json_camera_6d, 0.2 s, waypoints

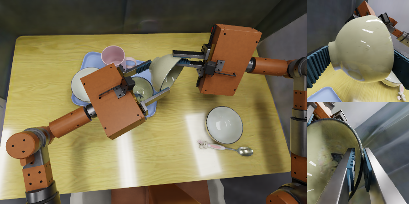R 56 -103 409, -99 -8 -8, 11 -80 -59, 9. L 5 -58 431, 87 -47 16, 50 81 -32, 77. Camera 629, 7 -31 -95
{"right": {"position": [0.056, -0.103, 0.409], "rotation": [0.016, 0.596, -0.803, 0.109, -0.800, -0.591], "gripper": 0.009}, "left": {"position": [0.005, -0.058, 0.431], "rotation": [-0.018, -0.355, -0.935, 0.496, 0.809, -0.316], "gripper": 0.077}}

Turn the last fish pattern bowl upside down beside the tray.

{"right": {"position": [0.063, -0.096, 0.413], "rotation": [0.080, 0.682, -0.727, 0.221, -0.723, -0.654], "gripper": 0.000}, "left": {"position": [0.006, -0.057, 0.430], "rotation": [0.120, -0.249, -0.961, 0.486, 0.859, -0.162], "gripper": 0.036}}
